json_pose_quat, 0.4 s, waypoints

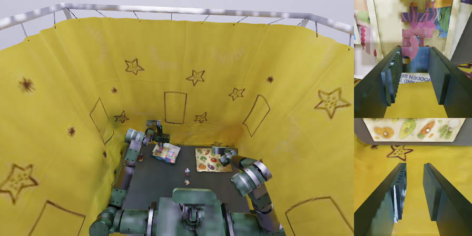R 485 -260 229, 64 0 -77, 0 100 -1, 18. L 590 200 84, 0 0 -100, 17 99 0, 27. Camera -117 74 1147, 70 0 -71, 2 -100 3
{"right": {"position": [0.485, -0.260, 0.229], "rotation": [0.341, -0.004, 0.940, -0.003], "gripper": 0.018}, "left": {"position": [0.590, 0.200, 0.084], "rotation": [0.000, -0.084, -0.996, 0.002], "gripper": 0.027}}

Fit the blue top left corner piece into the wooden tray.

{"right": {"position": [0.486, -0.260, 0.229], "rotation": [0.341, -0.003, 0.940, -0.003], "gripper": 0.017}, "left": {"position": [0.593, 0.207, 0.078], "rotation": [0.000, -0.084, -0.996, 0.003], "gripper": 0.022}}
